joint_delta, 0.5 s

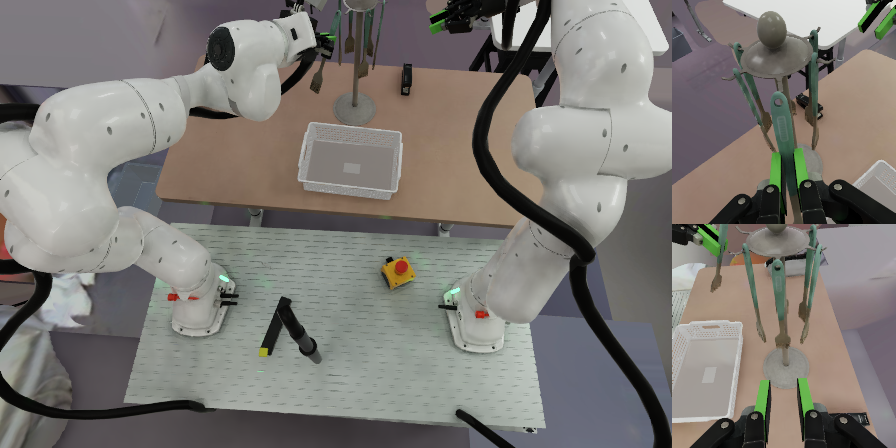R joints 63 8 -68 -101 63 96 -100, 594 -213 346, 7 82 -57, 100 -9 -1, 28. L joints -26 -20 -11 -141 -20 181 18, 507 56 356, 71 -50 -50, -57 -82 0, 13. Camera -258 -5 980, 40 2 -91, 6 -100 0

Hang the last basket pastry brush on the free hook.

R500500500500500500500499 L509518491514506507495487
